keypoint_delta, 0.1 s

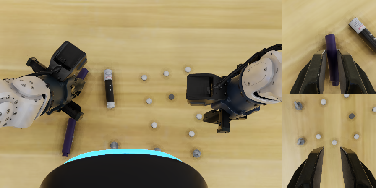R 109 790 221, -37 93 1, 7 2 100, 20. L -91 824 277, 33 83 45, 82 -1 -58, 13. Camera 842, 1 95 30, 100 -1 0

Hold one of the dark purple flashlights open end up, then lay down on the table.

R500500500500500504500500495 L492498506508498490534498480
